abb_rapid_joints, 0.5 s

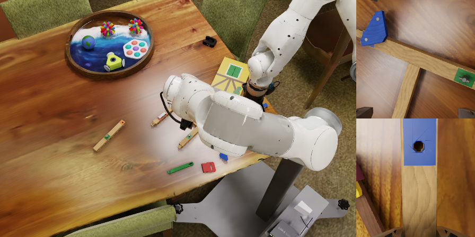R joints 42 -92 -53 -119 -41 -30 9, 264 -11 73, 0 0 -100, -92 39 0, 19. L joints -61 -49 85 -114 1 -33 -18, 374 205 157, 8 -32 -94, -30 90 -33, 56. Camera -33 693 1204, 36 -36 -86, -71 -70 0
T_ROB_R: MoveAbsJ [41.6,-92.5,-53.3,-119.3,-41.4,-29.7,8.9], vmax, fine, tool0;
T_ROB_R: g_MoveTo 19.4;
T_ROB_L: MoveAbsJ [-61.4,-48.6,85.4,-114.0,1.1,-32.7,-18.3], vmax, fine, tool0;
T_ROB_L: g_MoveTo 55.6;

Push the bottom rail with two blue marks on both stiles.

T_ROB_R: MoveAbsJ [41.8,-92.6,-53.6,-113.5,-33.1,-32.8,9.7], vmax, fine, tool0;
T_ROB_R: g_MoveTo 0.0;
T_ROB_L: MoveAbsJ [-52.3,-46.0,86.0,-104.7,-12.4,-35.1,-16.7], vmax, fine, tool0;
T_ROB_L: g_MoveTo 55.9;
